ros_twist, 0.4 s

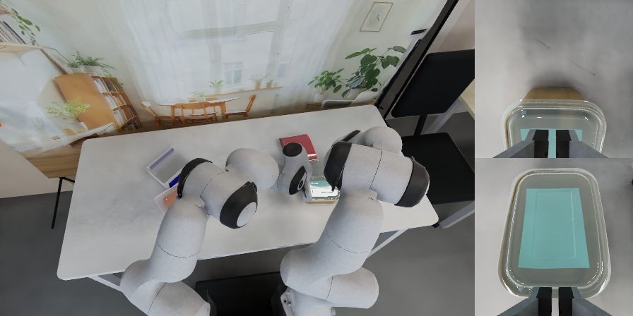R 407 -461 86, 1 32 -95, 100 -8 -1, 5. L 416 -307 97, -3 -34 -94, 100 -7 0, 6. Camera -131 20 1182, 55 -4 -83, -10 -99 -2

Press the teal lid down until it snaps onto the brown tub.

right_twist: {linear: {x: 0.000, y: 0.003, z: -0.032}, angular: {x: 0.01, y: 0.00, z: 0.01}}
right_gripper: {position: 0.008}
left_twist: {linear: {x: 0.001, y: -0.004, z: -0.036}, angular: {x: -0.01, y: 0.00, z: -0.01}}
left_gripper: {position: 0.007}
